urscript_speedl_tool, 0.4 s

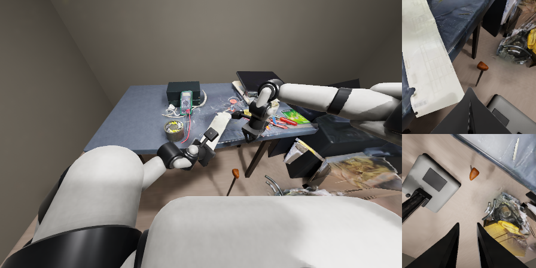R 219 443 380, 0 100 0, 73 0 68, 23. L 48 484 341, 59 65 49, 64 0 -77, 0. Base. Camera 548, 0 73 68, 100 0 0

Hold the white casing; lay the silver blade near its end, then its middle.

speedl(in_tool([0.000, 0.000, 0.000, 0.00, 0.00, 0.00]), a=5) # right
rq_move(189) # right
speedl(in_tool([0.000, 0.000, 0.000, 0.00, 0.00, 0.00]), a=5) # left
rq_move(255) # left
set_base([0.046, 0.014, 0.000])
